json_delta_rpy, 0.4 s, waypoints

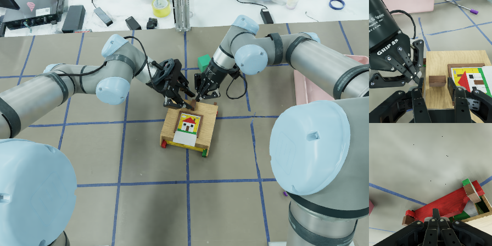R 610 -49 48, -33 47 -82, -82 -57 0, 0. L 578 -19 99, -18 -68 -71, -96 27 -1, 45. Camera 177 -20 801, 41 3 -91, -2 -100 -4

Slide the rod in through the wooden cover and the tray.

{"right": {"position": {"x": 10.3, "y": -14.0, "z": 36.0}, "rotation": {"roll": -0.1, "pitch": -0.2, "yaw": 0.0}}, "left": {"position": {"x": -4.4, "y": 29.7, "z": 46.5}}}
